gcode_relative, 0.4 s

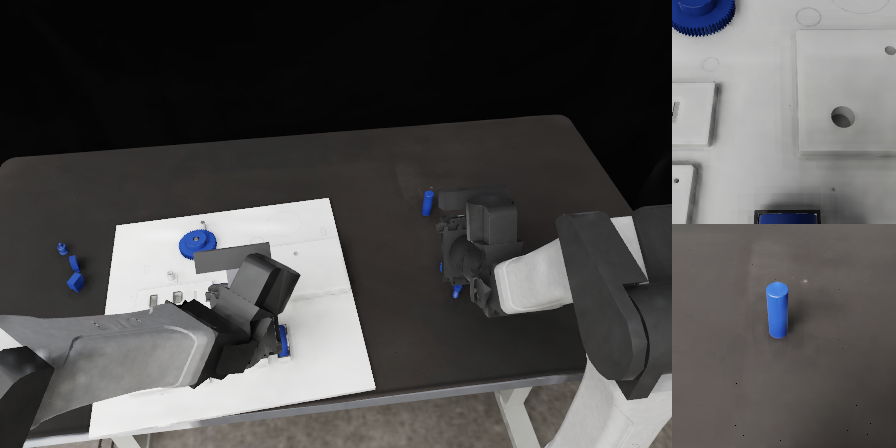R 403 -254 26, 84 0 -54, -1 -100 -1, 12. L 300 69 35, 71 3 -70, 4 -100 0, 30. Camera -117 0 707, 68 -9 -73, -14 -99 -1

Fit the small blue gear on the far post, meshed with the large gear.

T1 G91 G1 X9.0 Y3.6 Z51.2 A-0.3 B-2.8 C0.3 S0.0
T2 G91 G1 X1.7 Y1.8 Z4.0 A0.2 B-0.6 C0.4 S44.8
